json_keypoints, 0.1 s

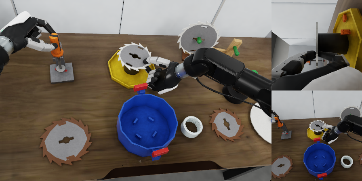R 578 -21 84, 66 75 0, 0 0 -100, 3, tips -5 132 176, -4 153 173, -14 122 115, -33 124 111, -52 127 109. L 594 269 187, 10 -82 -57, 99 4 12, 24, tips 9 122 179, 8 165 176, 17 124 114, 36 124 110, 55 128 108. Camera 84 181 724, 50 -20 -84, -16 -98 14
{"right": {"points": [498.6, -111.7, 83.9, 577.6, -21.3, 95.2, 577.6, -21.4, 72.2], "thumb": [-4.8, 132.5, 176.0], "index": [-4.0, 153.0, 173.1], "middle": [-14.2, 122.1, 114.8], "ring": [-33.3, 123.9, 111.1], "little": [-52.1, 127.3, 108.7]}, "left": {"points": [582.4, 367.8, 254.6, 615.8, 270.3, 189.3, 572.0, 268.7, 184.2], "thumb": [9.4, 121.9, 178.9], "index": [7.5, 164.7, 176.0], "middle": [17.2, 123.7, 114.4], "ring": [35.6, 124.1, 110.2], "little": [55.0, 127.9, 108.1]}}

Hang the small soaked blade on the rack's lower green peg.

{"right": {"points": [498.1, -109.3, 85.5, 576.8, -18.7, 95.6, 576.8, -18.7, 75.6], "index": [-4.0, 153.0, 173.0], "middle": [-14.1, 122.1, 114.7]}, "left": {"points": [582.4, 367.8, 254.6, 603.8, 269.8, 187.9, 584.0, 269.1, 185.6], "thumb": [9.4, 121.8, 178.9], "index": [7.5, 164.6, 175.9], "little": [55.0, 127.9, 108.0]}}
